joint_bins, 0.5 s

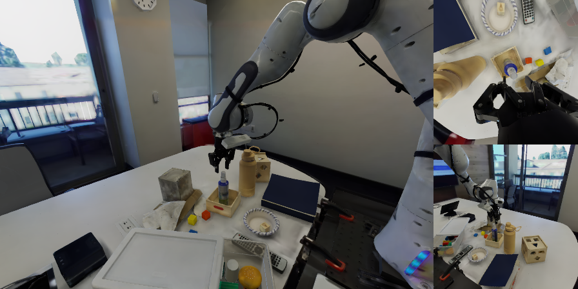R joints 1 35 -7 -110 9 146 1, 627 -57 210, 1 2 -100, 24 97 2, 57. Camera 163 539 625, 60 -72 -36, -77 -63 -2

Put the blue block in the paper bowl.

154 134 141 125 118 137 137 181
